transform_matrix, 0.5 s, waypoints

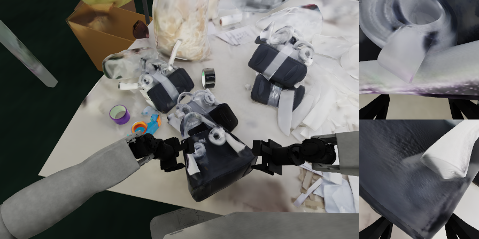R 266 -263 192, 28 45 -85, 88 -48 3, 57. L 352 -12 160, -10 -53 -84, -99 16 1, 68. Base. Head -15 63. Camera 175 42 840, 44 -12 -89, -27 -96 0
right matrix: 0.393 0.877 0.276 0.266 0.751 -0.480 0.454 -0.263 0.530 0.029 -0.847 0.192; gripper: 0.057
left matrix: -0.129 -0.987 -0.096 0.352 -0.830 0.160 -0.534 -0.012 0.543 0.010 -0.840 0.160; gripper: 0.068
base: 0.000 0.000 0.000
head: -0.264 1.092

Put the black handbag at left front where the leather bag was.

right matrix: 0.506 0.793 0.339 0.239 0.675 -0.609 0.417 -0.312 0.537 0.018 -0.844 0.192; gripper: 0.056
left matrix: -0.251 -0.951 -0.180 0.361 -0.799 0.308 -0.517 -0.077 0.547 0.014 -0.837 0.158
base: 0.000 0.000 0.002
